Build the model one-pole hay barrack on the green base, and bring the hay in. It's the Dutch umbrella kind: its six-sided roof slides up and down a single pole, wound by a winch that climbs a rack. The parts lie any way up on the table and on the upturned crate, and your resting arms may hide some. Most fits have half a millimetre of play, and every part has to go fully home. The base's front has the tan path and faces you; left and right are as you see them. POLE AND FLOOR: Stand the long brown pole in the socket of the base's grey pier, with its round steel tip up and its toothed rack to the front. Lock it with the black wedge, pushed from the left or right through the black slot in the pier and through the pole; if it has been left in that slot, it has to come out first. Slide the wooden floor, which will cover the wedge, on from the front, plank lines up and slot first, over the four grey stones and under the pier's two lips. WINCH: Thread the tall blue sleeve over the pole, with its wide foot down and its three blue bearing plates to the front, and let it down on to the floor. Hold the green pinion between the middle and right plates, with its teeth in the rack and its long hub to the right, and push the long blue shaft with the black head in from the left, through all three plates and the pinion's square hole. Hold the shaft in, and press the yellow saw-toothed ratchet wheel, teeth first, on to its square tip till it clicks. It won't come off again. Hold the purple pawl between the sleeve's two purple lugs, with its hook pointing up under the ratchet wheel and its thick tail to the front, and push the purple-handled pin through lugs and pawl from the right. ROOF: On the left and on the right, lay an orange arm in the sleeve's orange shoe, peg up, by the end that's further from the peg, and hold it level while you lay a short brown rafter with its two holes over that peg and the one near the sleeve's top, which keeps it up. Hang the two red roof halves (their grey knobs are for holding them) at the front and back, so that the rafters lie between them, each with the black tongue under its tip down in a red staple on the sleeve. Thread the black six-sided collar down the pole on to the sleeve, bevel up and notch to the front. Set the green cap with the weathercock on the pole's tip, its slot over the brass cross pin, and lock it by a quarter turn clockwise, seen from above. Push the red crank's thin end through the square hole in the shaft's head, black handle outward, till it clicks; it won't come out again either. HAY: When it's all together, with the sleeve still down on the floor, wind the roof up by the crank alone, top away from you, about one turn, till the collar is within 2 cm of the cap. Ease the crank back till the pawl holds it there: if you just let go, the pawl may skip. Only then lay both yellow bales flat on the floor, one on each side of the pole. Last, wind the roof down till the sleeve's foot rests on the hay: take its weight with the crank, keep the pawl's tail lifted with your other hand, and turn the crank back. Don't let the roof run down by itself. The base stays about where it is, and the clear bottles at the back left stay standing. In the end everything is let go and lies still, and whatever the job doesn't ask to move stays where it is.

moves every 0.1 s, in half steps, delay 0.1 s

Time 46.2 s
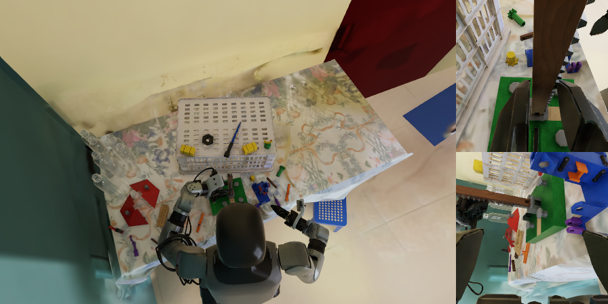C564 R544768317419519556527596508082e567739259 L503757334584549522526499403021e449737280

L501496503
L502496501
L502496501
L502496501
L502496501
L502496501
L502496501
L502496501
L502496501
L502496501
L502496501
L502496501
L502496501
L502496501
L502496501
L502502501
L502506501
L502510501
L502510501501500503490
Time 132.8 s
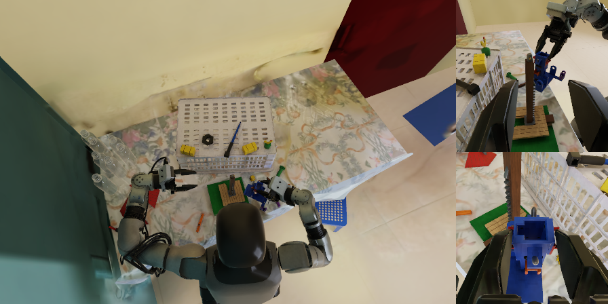C564 R527737329419548535537495593034e578730275 L473714328598514512512499401041e430702275

R479438475494458494490
R484428476492458491490
R486420477492458493490
R489400482491460495490
R488386486490462499490e500396567
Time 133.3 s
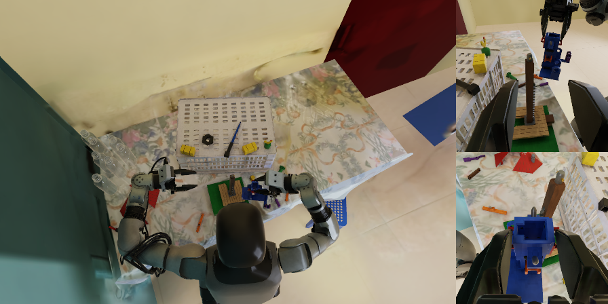C564 R522720324416554504502495600034e579716291 L473714328598514512512499401041e430702275

R479376502490466505490e486394565
R469378513488470513490
R455416530489478515490
R455456538490486512490
R460480542496492507490
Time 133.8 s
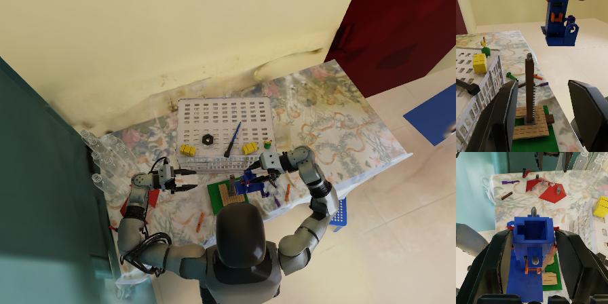C564 R513699327415550481478500598034e573699304 L473714328598514512512499401041e430702275

R467480538500496506490e473468519
R481482528e487468509
R481486519
R483490516501500504490
R483488516
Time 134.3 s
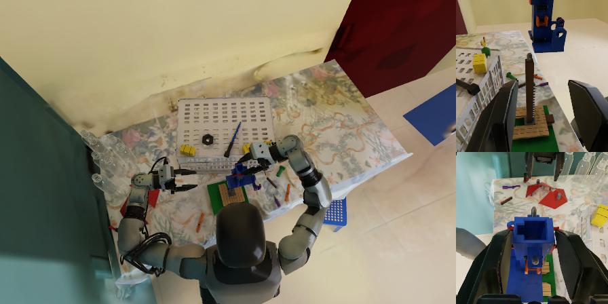C564 R508700332416550478476502597034e568696308 L473714328598514512512499401041e430702275

R485488514503500503490
R487488515e495476503
R487488515e497474501
R488486511503498505490
R487484509503498505490
